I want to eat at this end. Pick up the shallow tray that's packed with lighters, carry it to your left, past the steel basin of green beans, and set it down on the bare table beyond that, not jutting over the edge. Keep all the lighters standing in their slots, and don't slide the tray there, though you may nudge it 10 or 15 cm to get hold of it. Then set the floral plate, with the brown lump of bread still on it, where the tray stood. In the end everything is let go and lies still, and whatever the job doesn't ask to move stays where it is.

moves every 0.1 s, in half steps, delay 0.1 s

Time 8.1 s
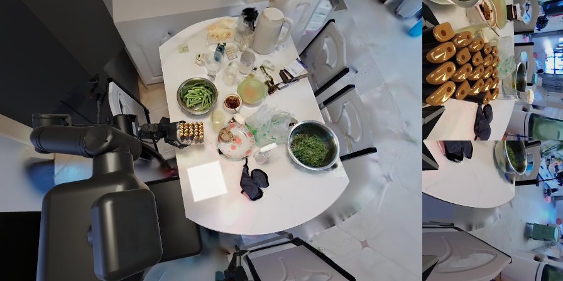C572 R541714199576558529535501406106e432708162 L474736340591540510512499401091e361664307

L460492610502474501490
L463492614502472501490
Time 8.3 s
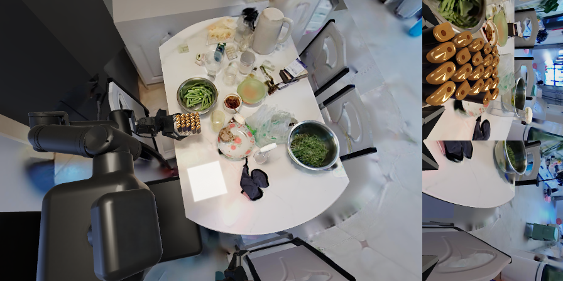C572 R541714199576558529535501406106e432708162 L471735348590540517519498402091e361664307

L466494613502472501490
L467494614504472502490e506500522
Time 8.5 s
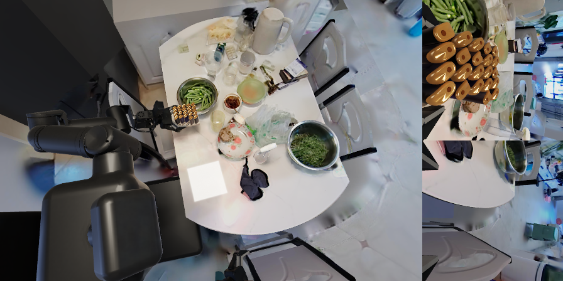C572 R541714199576558529535501406106e432708162 L468734359588540526529498404091e361664308

L471498616503472504490e508504527
L474498615501474503490
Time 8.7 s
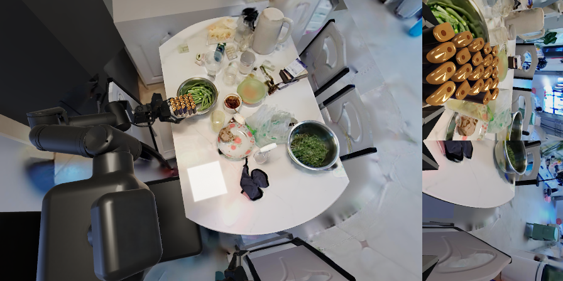C572 R541714199576558529535501406106e432708162 L465734371585541535538499408091e362664310

L475498616502474501490
L474498618502474501490
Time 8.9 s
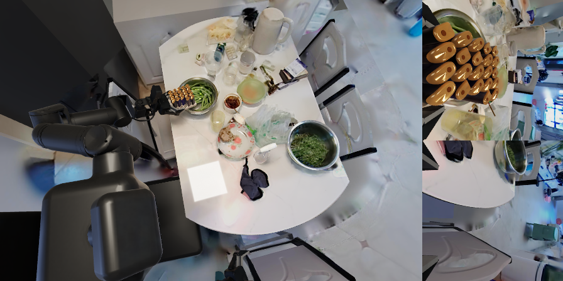C572 R541714199576558529535501406106e432708162 L463734382581541542547499412091e363666312

L475500616502472501490
L476498619504472502490
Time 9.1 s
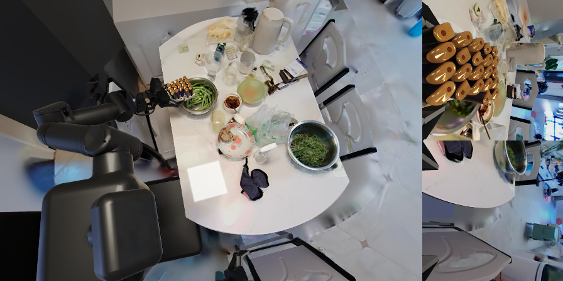C572 R541714199576558529535501406106e432708162 L460734397575541552558499418091e366669316

L477498617502474501490
L477496617502474501490
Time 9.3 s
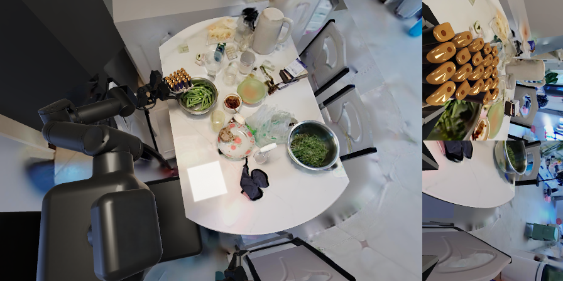C572 R541714199576558529535501406106e432708162 L458734405571541557563499422091e368671318

L475498616502472501490e536536531
L477496617503472499490e541538534
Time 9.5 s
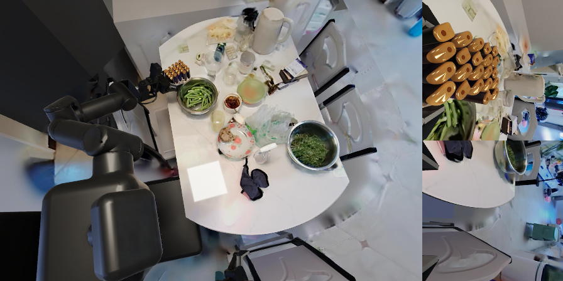C572 R541714199576558529535501406106e432708162 L455735420563541565572499431091e372675323

L476496619503472499490
L476498619502472501490
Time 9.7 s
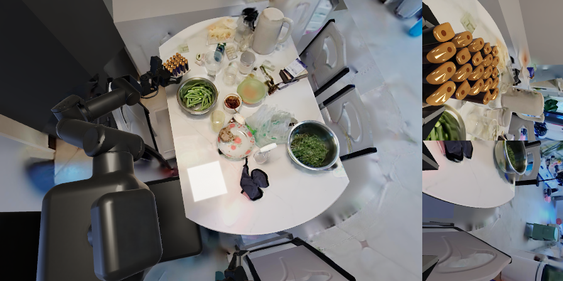C572 R541714199576558529535501406106e432708162 L453735428559541570577499436091e376677326

L477518613502472501490
L480534608502472501490
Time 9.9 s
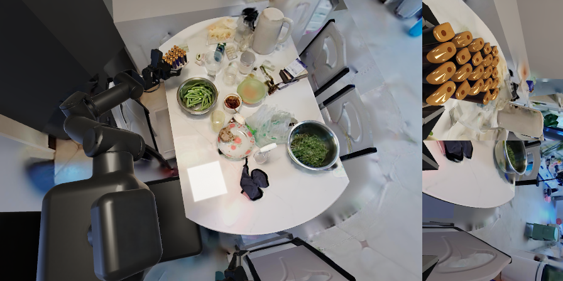C572 R541714199576558529535501406106e432708162 L451736440551541576583500444091e382680331

L490572569500472500490
L501594537500472500490
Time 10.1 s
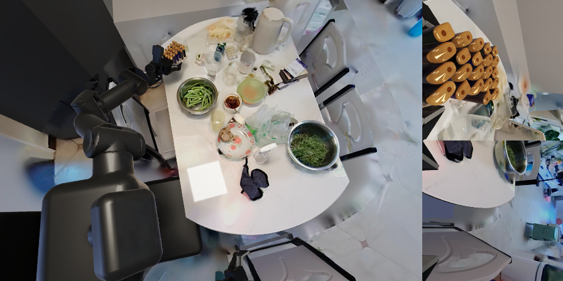C572 R541714199576558529535501406106e432708162 L449742449543540581588500453091e389685334

L506602510497482501490
L506586506500492500490e574548497
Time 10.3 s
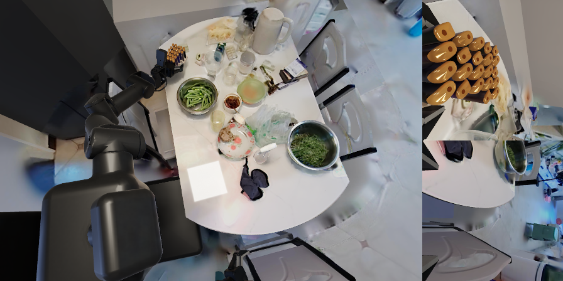C572 R541714199576558529535501406106e432708162 L450753449537541583591500459091e397691335

L503564504e562534499
L499550502
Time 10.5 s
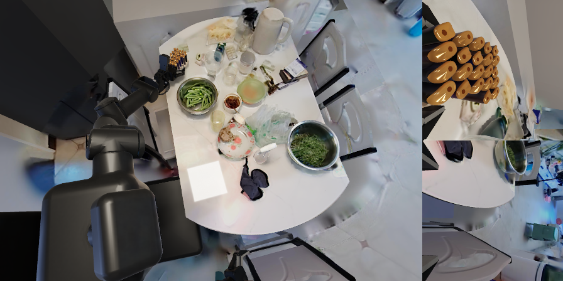C572 R541714199576558529535501406106e432708162 L450760449537541584592500460091e403694335

L498532504
L498526504
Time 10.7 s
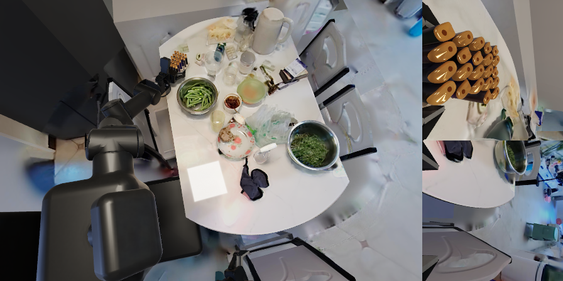C572 R541714199576558529535501406106e432708162 L450764450537541584592499460091e407696335

L498512504
L496508500
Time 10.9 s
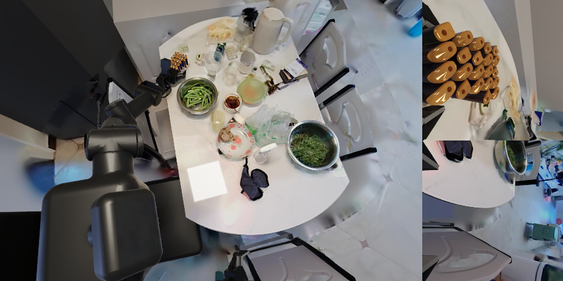C572 R541714199576558529535501406106e432708162 L451764450537539584592499460091e409696335

L495508497
L495508497
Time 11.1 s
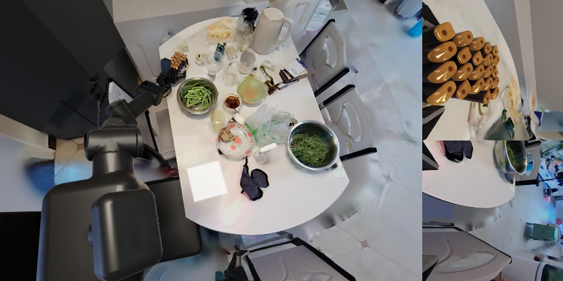C572 R541714199576558529535501406106e432708162 L451764450537539584592499460091e409696335

L494508499
L494508499
L495508497
L495508497
L495508497
L492508498
L492508498
L494508499
L494508499
L493508496499500502516
L493508496499500502516
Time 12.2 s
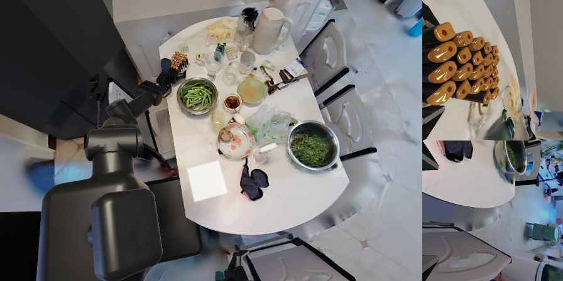C572 R541714199576558529535501406106e432708162 L451764450537539584592499460098e410696335

L491508495498500504513
L491508495
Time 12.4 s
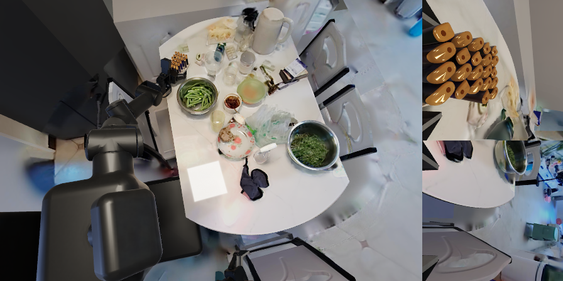C572 R541714199576558529535501406106e432708162 L451764450537539584592499460106e409696335

L486502488
L483496481
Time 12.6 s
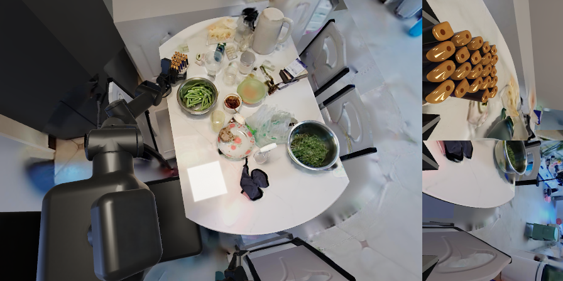C572 R541714199576558529535501406106e432708162 L451763450537539584592499460107e407696335

L475482466
L469470456
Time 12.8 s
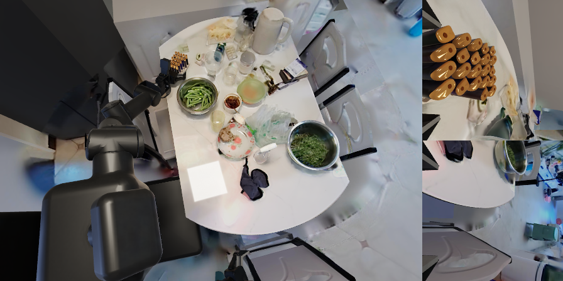C572 R541714199576558529535501406106e432708162 L450759446537539584592499460107e400695331

L460456456
L454450459
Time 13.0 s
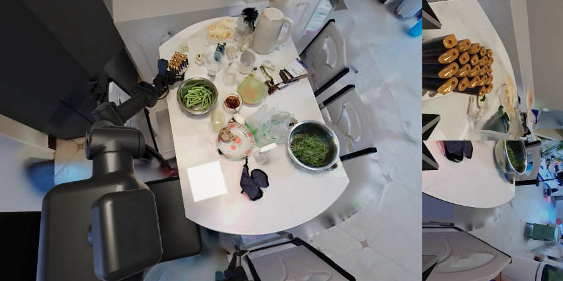C572 R541714199576558529535501406106e432708162 L447755442537539584592499460107e393693328

L453446465
L454448468
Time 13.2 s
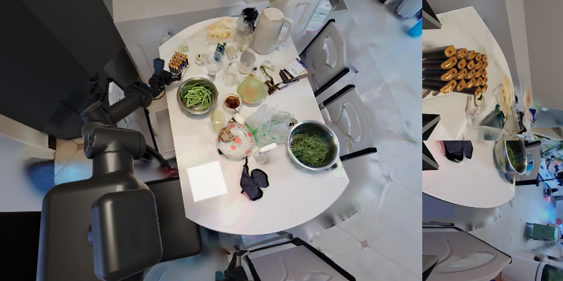C572 R541714199576558529535501406106e432708162 L444749439537539584592499460107e386689325

L462460477
L468474483
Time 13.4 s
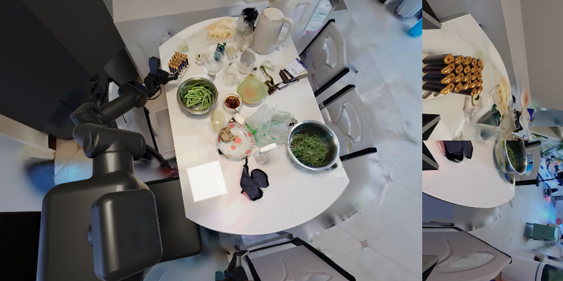C572 R541714199576558529535501406106e432708162 L440743436537539584592499460107e380686322

L478492490
L486504497
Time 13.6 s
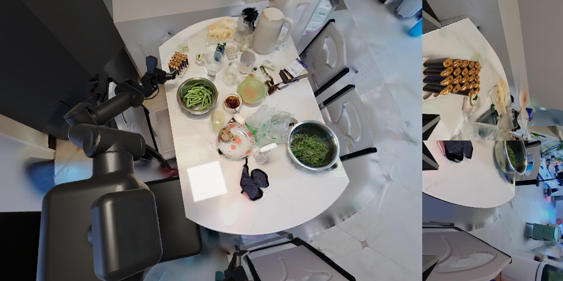C572 R541714199576558529535501406106e432708162 L439741435537539584592499460107e379685322

L491510500
L491510500
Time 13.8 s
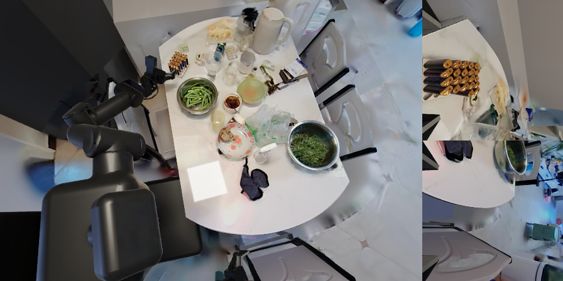C572 R541714199576558529535501406106e432708162 L439741435537539584592499460107e378684322

L491510500
L491510500
L491510500
L494506499
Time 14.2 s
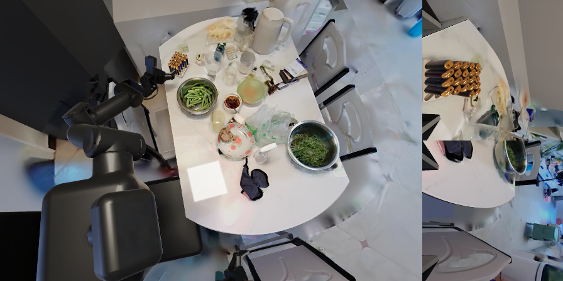C572 R541714199576558529535501406106e432708162 L439742435537540584592500460107e378684322

L496504498
L496502498
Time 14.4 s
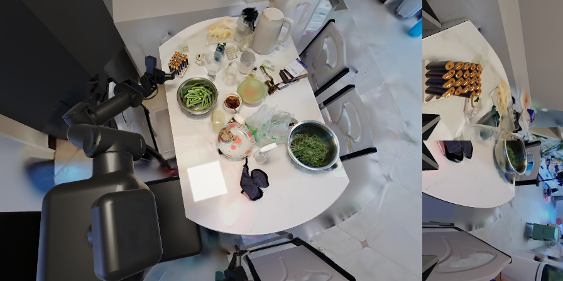C572 R541714199576558529535501406106e432708162 L438742435536540584592500460107e378684322

hold
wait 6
R495506522504500505460
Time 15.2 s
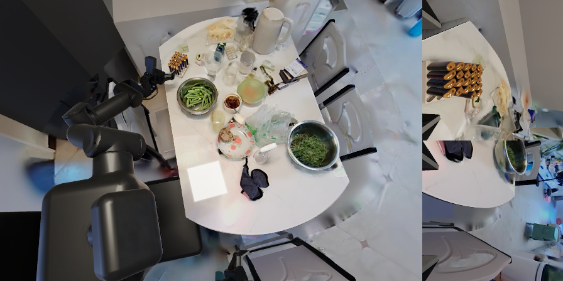C572 R541715199576558529534502406103e432708163 L438743435536540584592500460107e378684321

R490514543509502509460
R484520576515502518460
